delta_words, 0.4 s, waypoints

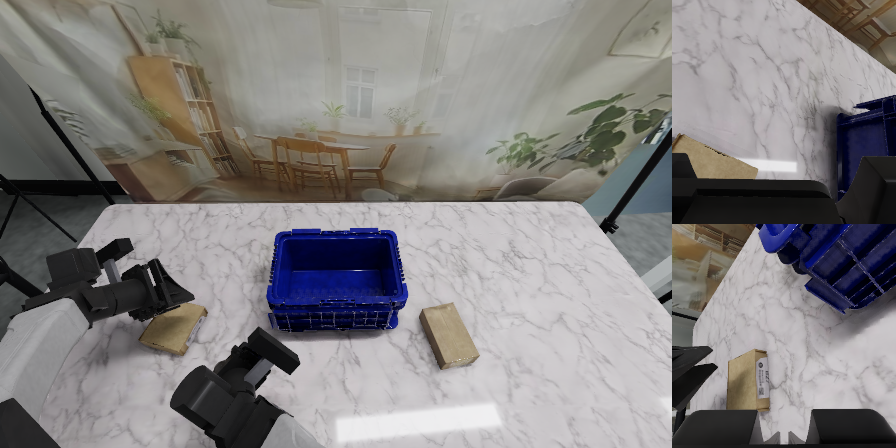R -222 615 188, -32 55 77, 65 72 -25, 7. L -332 599 321, 34 67 66, 84 -53 11, 44. Camera 715, 0 74 68, 100 0 0

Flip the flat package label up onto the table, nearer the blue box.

R left 52 down 19 near 3 cw 3 tipleft 8 close 7 L left 20 down 17 near 8 tipaway 2 cw 1 tipright 3 close 1
